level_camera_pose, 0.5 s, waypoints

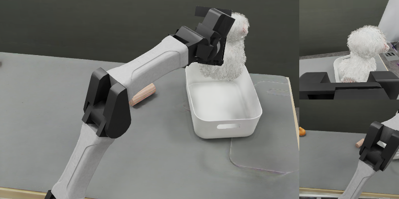R 172 713 948, 22 50 84, 97 -1 -25, 26. Camera 966, 0 68 74, 100 0 0
R543678487522550584597499475026

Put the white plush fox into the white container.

R545701488523549584597498475000
